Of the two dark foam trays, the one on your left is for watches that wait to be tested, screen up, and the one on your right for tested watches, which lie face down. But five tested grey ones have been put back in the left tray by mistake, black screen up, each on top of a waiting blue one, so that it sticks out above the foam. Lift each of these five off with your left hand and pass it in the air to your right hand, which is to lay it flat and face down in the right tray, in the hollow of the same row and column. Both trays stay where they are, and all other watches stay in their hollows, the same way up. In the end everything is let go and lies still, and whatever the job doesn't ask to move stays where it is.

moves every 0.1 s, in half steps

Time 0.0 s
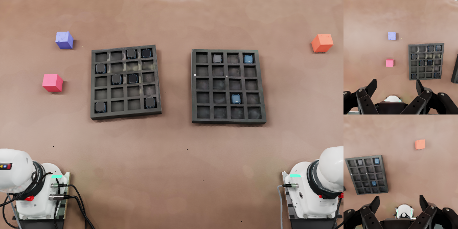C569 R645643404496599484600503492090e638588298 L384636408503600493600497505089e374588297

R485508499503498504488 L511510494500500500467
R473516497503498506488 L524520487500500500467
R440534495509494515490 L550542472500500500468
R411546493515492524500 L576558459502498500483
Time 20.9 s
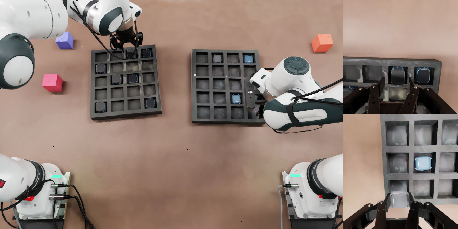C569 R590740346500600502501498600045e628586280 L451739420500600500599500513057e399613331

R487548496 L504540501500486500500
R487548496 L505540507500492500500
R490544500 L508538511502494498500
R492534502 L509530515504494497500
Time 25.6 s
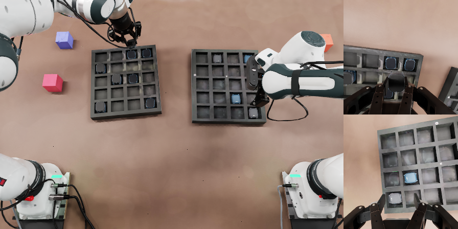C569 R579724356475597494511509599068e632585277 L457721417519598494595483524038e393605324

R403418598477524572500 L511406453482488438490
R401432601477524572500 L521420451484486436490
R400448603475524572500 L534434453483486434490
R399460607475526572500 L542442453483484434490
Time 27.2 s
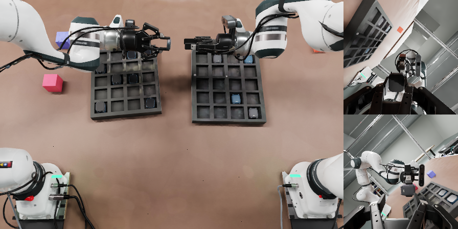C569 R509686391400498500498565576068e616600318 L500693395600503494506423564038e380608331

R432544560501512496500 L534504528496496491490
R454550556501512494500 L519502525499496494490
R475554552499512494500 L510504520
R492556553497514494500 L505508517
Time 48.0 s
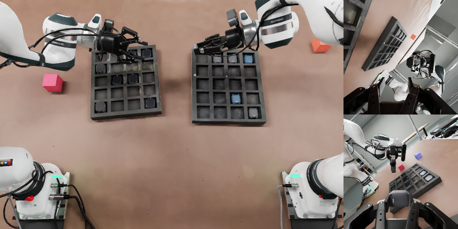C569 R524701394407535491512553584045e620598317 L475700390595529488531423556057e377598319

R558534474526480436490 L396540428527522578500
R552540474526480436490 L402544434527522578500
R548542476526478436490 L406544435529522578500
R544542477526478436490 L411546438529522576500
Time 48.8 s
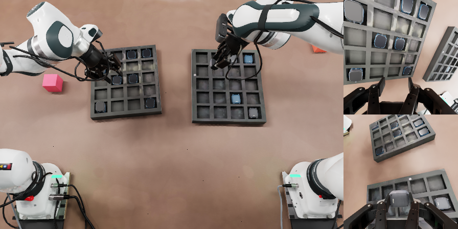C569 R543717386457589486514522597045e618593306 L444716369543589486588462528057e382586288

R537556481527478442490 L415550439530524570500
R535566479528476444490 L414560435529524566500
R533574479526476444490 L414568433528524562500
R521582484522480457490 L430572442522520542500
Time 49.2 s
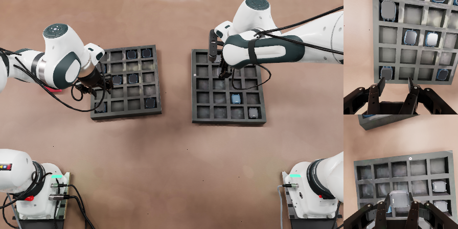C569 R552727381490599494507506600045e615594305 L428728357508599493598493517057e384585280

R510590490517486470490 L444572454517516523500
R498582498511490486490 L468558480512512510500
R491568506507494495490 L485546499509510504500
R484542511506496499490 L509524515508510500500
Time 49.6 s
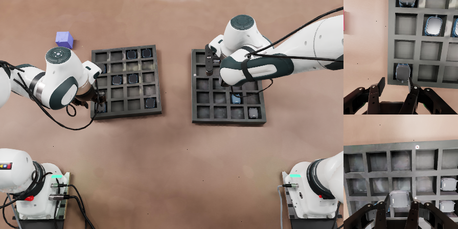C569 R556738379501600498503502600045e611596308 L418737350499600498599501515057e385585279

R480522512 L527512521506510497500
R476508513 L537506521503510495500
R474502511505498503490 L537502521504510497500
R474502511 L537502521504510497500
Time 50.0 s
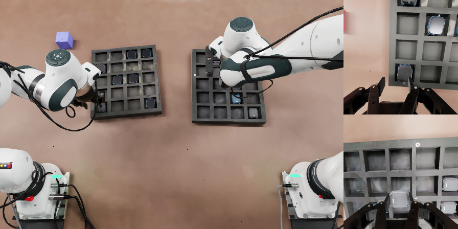C569 R556739379501600498502502600045e610597309 L418738350499600499599501514057e385585280

R474502511 L537500521504508497500
R475502509 L534502520501506496500
R481504508 L527500515
R489504508 L516502511
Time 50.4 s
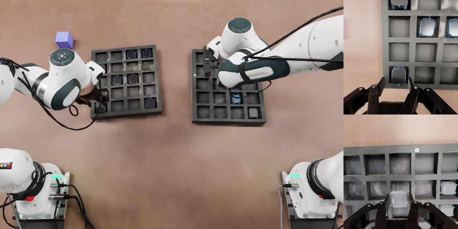C569 R553739380500600500501500600045e609597309 L422738352500600500599500511057e385586283

R495504507 L507502505
R501504504
R500502502 L496498499
L494496499
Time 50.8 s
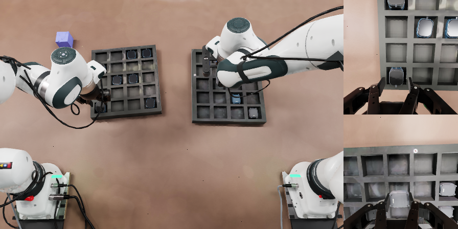C569 R553740381500600500502500600045e609598309 L423739352501600499599499511057e385586285

L496496499
L496496499
L496496499
L496496499
L496496499
L496496499
L496496499
R499508496 L494508499502506502500
R499518494 L494518499502512502500
R499528494 L494528499500510500500
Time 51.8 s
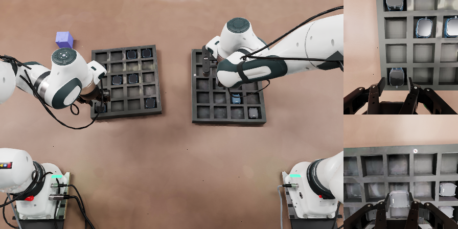C569 R553740381500600500502500600045e608598310 L422739353500600501600500507057e385586285

R497538494 L497538496500506498500
R498536492 L501540496
R499530494 L505540495
R499520494 L507532495495500497500
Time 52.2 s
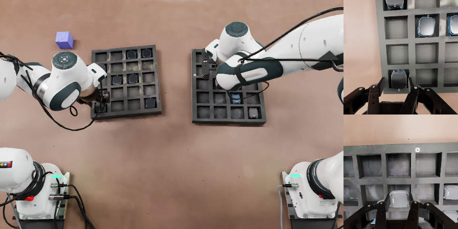C569 R553745381500600500501500600045e607599311 L421742353499600502600501505057e384586288

R497510496 L507524495495500497500
R497504496 L507518497
R497504496 L508514500
R497504496 L508512500
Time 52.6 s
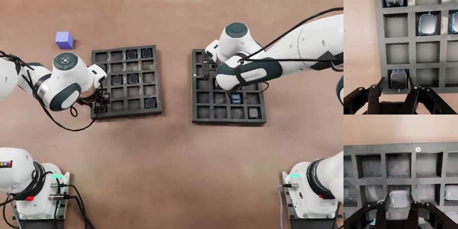C569 R553745380500600500501500600045e606600312 L421743352499600501600501505057e384587290

R497504496 L508512500
R497504496 L508512500
R499504496 L506510501
L505508503
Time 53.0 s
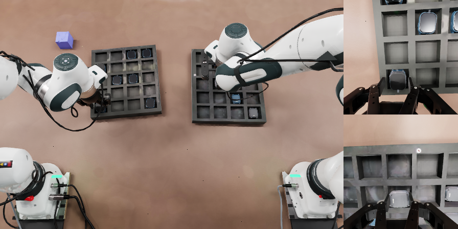C569 R552745380500600500501500600045e606600312 L422745352500600500600500505057e384587292

L505502503
L503500504
hold
hold
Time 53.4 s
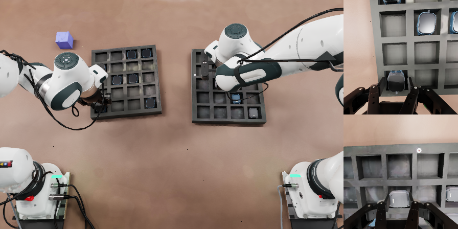C569 R553746380500600500501500600045e606600312 L423745352501600500600499505057e383587294

L498496498
L498498498
L498498498
L498498498
L498498498
L498498498
R502498500500502500523 L498496498500500500460
R500496500500502500523 L498496498500500500460
R500496500500500500523 L498496498500500500460
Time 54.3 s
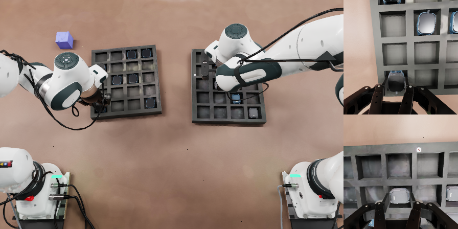C569 R553746380500600500502500600058e606600312 L423745352501600500600499505040e383587294

R500496500500500500516 L498496498500500500460
L498496498500500500462
L498496498500500500462
L498496498500500500462
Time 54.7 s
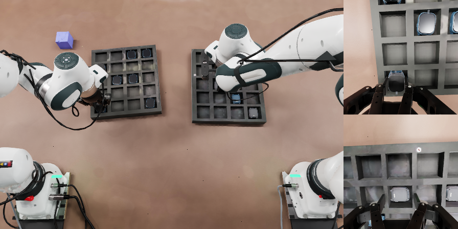C569 R553746380500600500502500600068e606600312 L423745352501600500600499505038e383587294

L498496498
L498496498
L498496498
L497498496
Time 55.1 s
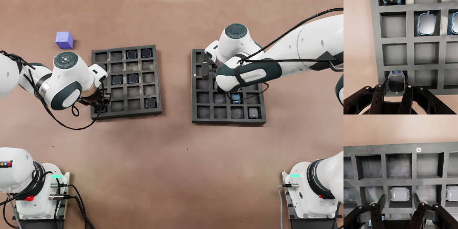C569 R553746380500600500502500600068e606600312 L423745353502600500600499506038e383587293

L497498496
L497500496
L499500496
hold
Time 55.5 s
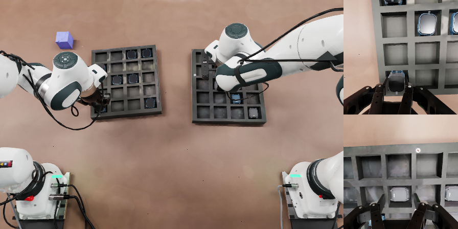C569 R553745380500600500502500600068e607600312 L422745352501600500600499505038e384587292

hold
R502488498 L502486500
R502474500 L502470502
R500448502496504509500 L509436513
R501426504493506518500 L515408524
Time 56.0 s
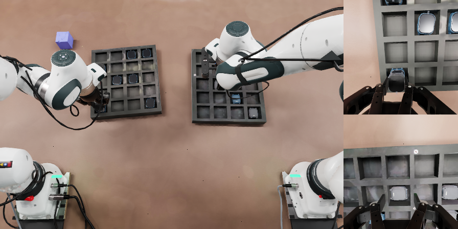C569 R552742381498600501504500600068e608598311 L422741352502600498600498506038e384586287

R500406508486512535500 L534380548501498494490
R498394511482514546500 L552362569497494484490
R496396513480516555500 L565368585492490467490
R492402514480516557500 L574384596485486454490
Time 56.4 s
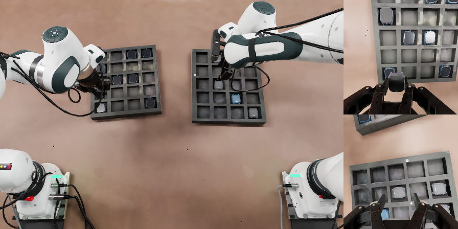C569 R551727384475597494513510599068e617594306 L430721359511599497599489509038e384585275

R482414514481516559500 L578410599479484445490
R472422516481516559500 L578430599474482440490
R463428517481518561500 L585448600471480436490
R456430523484518562500 L587464601469480435490
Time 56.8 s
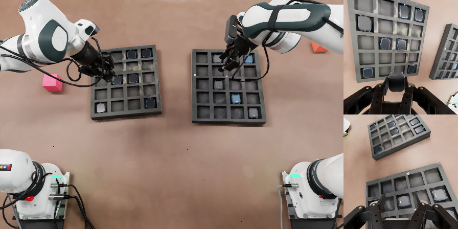C569 R549716386450586489518523596068e622591304 L441707368538592492592464517038e382585277

R447432531484518564500 L589478603469478435490
R442432536484518564500 L587486603467478433490
R434436537484520564500 L585492604467478433490
R429444542484520564500 L583494604467478435490
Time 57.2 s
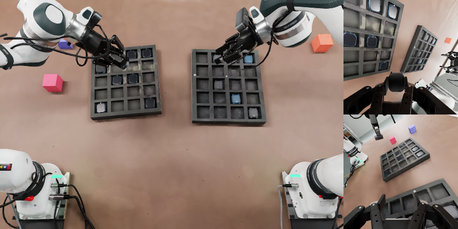C569 R542704388422561489519540590068e625592305 L459698379572568485568435534038e380587293

R423454543484520564500 L583500602469478435490
R417464547484520564500 L585504600469478435490
R412472550484522562500 L592510594469478437490
R406476551486522562500 L597516589467478437490
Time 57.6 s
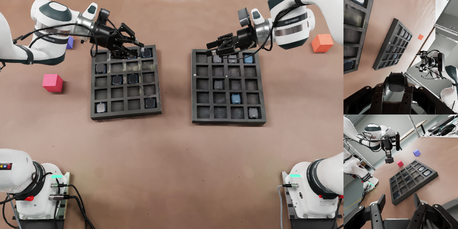C569 R531696390406533494514555583068e624594311 L475691388592537487539421548038e380592308

R398482550485522560500 L607520581468478439490
R389484548485522560500 L616526575468480441490
R389492546491518547500 L610534564472484452490
R391498546494514534500 L602542556476486462490
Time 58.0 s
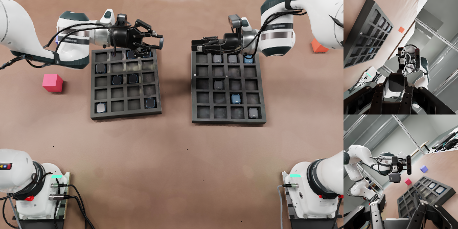C569 R516692393400507501505564576068e621599319 L494687393599507492511420559038e381601322

R401504544500510520500 L576548546481490477490
R410504540502508512500 L554550538486492489490
R430508536503506506500 L525552536489494498490
R445514533504506501500 L503552534492494502490
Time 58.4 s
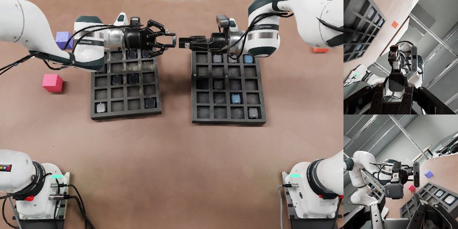C569 R505689394400500502501566575068e618603323 L505686394600497493502421562038e383607329

R463520532504508499500 L490556534493494503490
R473522530502508500500 L488560533491494506490
R481522528502508500500 L488562531491494506490
R481524526502508500500 L487562529491494506490
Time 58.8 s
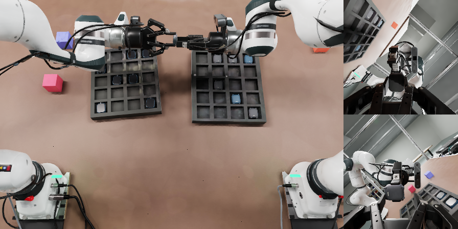C569 R504689395400500502501566576068e617604324 L505687396600498494502421562038e383607330

R481524526502508500500 L489556527491496504490
R481524526502508500500 L490546520492498502490
R484522521504504499500 L494532511494500501490
R489516514 L496518503
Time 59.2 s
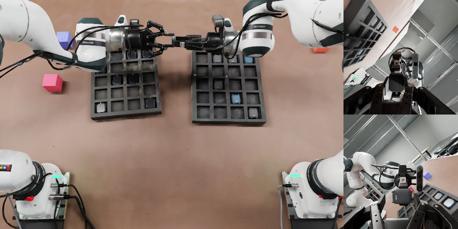C569 R501691397400500504503565576068e616605325 L503693399600498497501424565038e383611333

R496508511 L499506494
R502502508 L500498490
R504496501 L498494490
R504494497 L498494490
